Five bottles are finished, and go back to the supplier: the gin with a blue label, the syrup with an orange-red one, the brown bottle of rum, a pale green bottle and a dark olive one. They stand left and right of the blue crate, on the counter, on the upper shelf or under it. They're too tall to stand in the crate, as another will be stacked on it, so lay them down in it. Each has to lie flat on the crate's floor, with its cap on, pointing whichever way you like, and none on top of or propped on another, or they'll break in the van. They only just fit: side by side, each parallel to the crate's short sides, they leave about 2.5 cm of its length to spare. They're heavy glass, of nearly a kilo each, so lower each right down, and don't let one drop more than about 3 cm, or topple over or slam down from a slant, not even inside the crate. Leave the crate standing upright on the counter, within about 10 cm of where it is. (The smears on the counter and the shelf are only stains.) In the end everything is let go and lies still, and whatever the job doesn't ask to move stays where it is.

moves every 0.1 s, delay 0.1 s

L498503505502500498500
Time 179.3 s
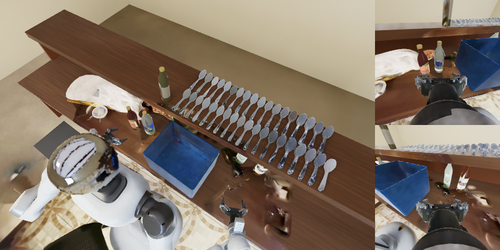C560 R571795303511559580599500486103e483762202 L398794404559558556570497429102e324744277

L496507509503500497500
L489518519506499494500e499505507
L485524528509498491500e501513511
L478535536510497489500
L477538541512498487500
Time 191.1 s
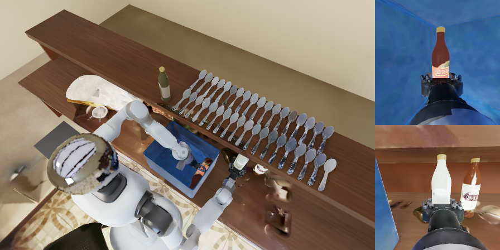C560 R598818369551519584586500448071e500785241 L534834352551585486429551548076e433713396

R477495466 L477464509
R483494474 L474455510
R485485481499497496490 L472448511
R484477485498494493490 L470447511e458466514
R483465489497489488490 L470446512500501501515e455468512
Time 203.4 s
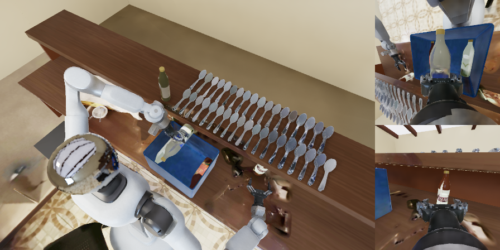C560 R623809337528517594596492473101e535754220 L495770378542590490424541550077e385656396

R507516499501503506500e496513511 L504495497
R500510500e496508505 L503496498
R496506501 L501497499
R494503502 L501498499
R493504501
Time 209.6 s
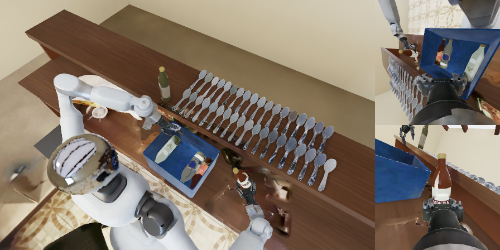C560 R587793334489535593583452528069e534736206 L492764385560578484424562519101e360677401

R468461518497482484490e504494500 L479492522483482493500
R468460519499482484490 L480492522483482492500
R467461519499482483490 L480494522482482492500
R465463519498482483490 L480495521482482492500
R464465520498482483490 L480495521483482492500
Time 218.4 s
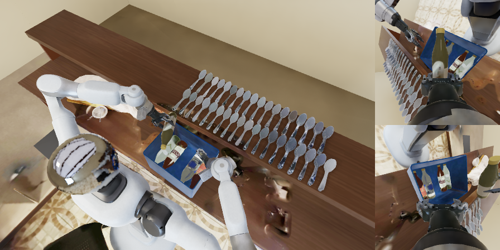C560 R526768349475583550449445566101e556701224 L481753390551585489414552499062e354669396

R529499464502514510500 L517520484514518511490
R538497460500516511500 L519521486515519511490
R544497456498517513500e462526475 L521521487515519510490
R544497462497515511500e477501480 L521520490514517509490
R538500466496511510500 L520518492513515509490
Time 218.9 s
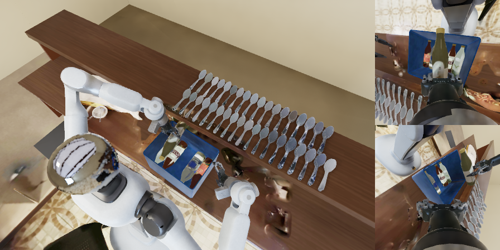C560 R544764330473577557480437575101e537735208 L489766381529596499413527541062e384658398

R525501476497506507500 L517512496509511506490
R517503484498503504500e499483491 L513506498506507503490
R506504491498501502500e500483493 L508501503503502501490
R501507494497500501500 L505498502
R497507497 L504497503
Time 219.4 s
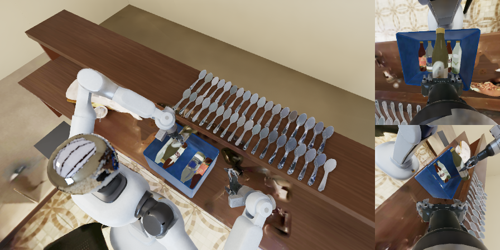C560 R555762323472576558492437577101e535731204 L493772378520598506418513556062e400656395

R497506497 L504497503
R497506497 L504497502
R497507497 L503497502
R498505498 L502498502
R499503498 L502499502
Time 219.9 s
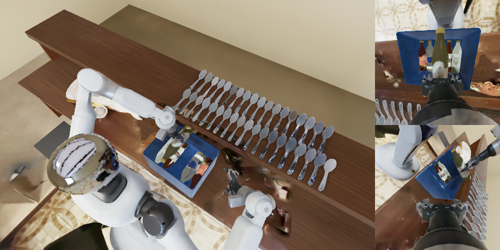C560 R554763322471576558492438578101e535731204 L494771378520598506418513555062e400656395

R500502499 L502499501
hold
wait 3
L501506499
L501513498
L501531496
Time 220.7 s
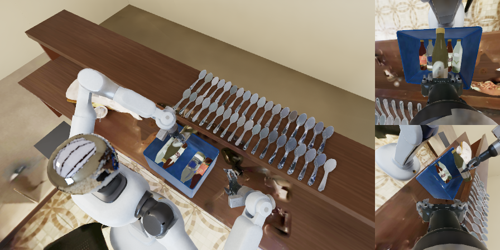C560 R554764322471577557491439578101e535731204 L495771379521598507418514555062e401656395

L502545494
L503558492e526538513
L506564493e527547514
L506566492
L507565491
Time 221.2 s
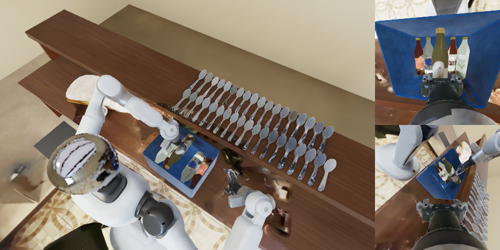C560 R554764322471577557491439578101e535731204 L498798376521597507418514555062e413673400

L505558495
L503551496e512550506
L502543498e505547506
L501538495
L502530496
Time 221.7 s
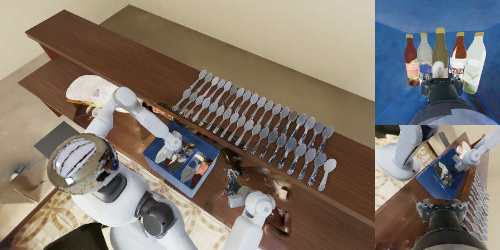C560 R554764322471577557491439578101e535731204 L501824374521598507418514555062e422695402

L500527497
L498523498e502521500
L498519498e500519500
L498515498
L500513499
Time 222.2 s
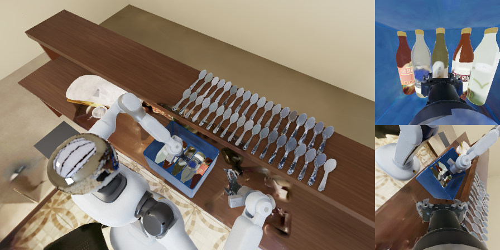C560 R554764322471577557491439578101e535731204 L502836373521598507418513555062e424704402

L499511498
L498509497
L498505497
L498504497
L498504497
L498504497
L498504497
L498504497
L498504497
L498504497
L499502498500500500514
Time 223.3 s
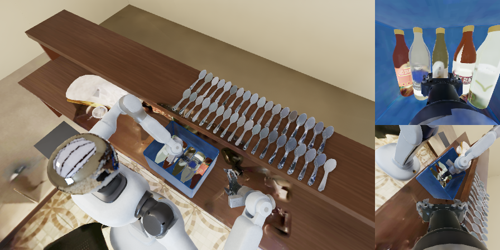C560 R554764322471577557491439578101e535731204 L502839373521598507418513555062e425707401

L501500500
hold
L500501498
L498497497
L497492498
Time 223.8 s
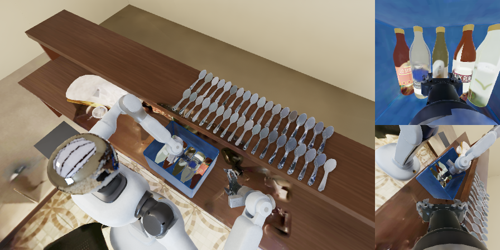C560 R554764322471577557491439578101e535731204 L503838374521598508417513555067e425705401

L495482497499500500496
L493474496499501501494
L490462498499501501494
L488454499
L488446499
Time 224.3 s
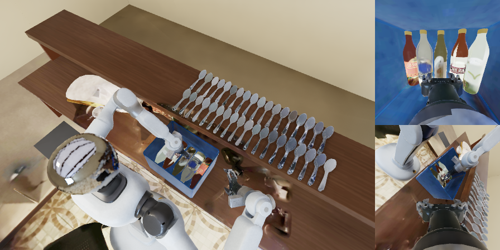C560 R554764322471577557491439578101e535731204 L502822376522597508417514554066e419696403

L488443498e473473506
L489442499499501501515e471475505
L489443498499501501515
L490441500500501501526
L489442501500501501519
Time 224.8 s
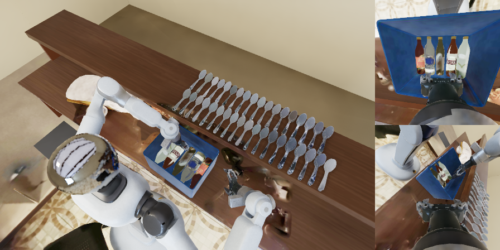C560 R554764322471577557491439578101e535731204 L498790377522597507417514555081e406679404

L490450501499500501518
L492458500499500501510
L493474500500501501505
L495485500
L493497498
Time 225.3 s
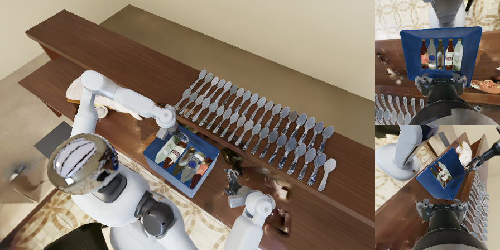C560 R554764322471577557491439578101e535731204 L496767379522597508418514555101e398668402

L495502498
L494505498
L495505497
L495505497
L495505498
L496505498
L497503499
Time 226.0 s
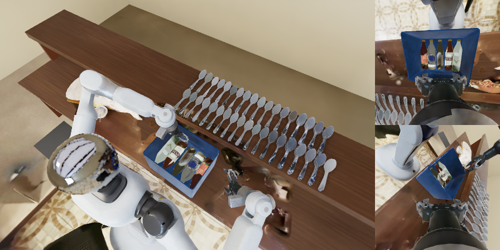C560 R554764322471577557491439578101e535731204 L496766379522597507418514555101e397667402

L498502499
hold
hold
hold
hold
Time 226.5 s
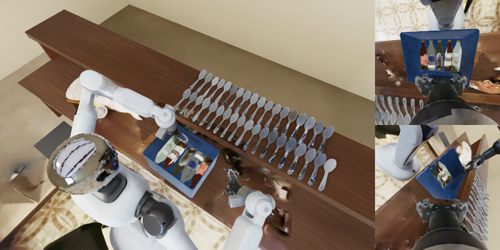C560 R554764322471577557491439578101e535731204 L495766378521598507418514555101e397667402

hold
hold
hold
hold
hold
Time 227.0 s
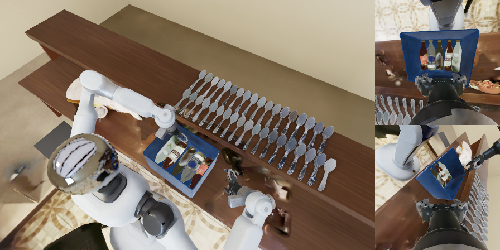C560 R554764322471577557491439578101e535731204 L495766378521598507418514555101e397667402

hold
hold
hold
hold
hold
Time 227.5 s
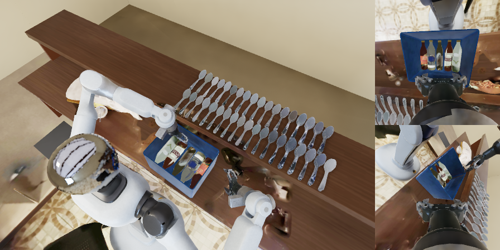C560 R554764322471577557491439578101e535731204 L495766378521598507418514555101e397667402

done
